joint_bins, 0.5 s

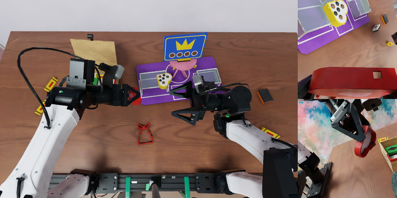R joints 7 87 29 66 -83 32, 259 -52 252, 0 100 1, 91 0 -41, 92. L joints -8 77 61 -43 43 -8, 297 95 227, 28 -73 -63, -32 -69 65, 68. Camera 67 36 793, 35 -1 -94, 0 -100 1

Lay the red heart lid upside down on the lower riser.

128 130 126 140 129 134 249 114 115 110 160 118 175 73
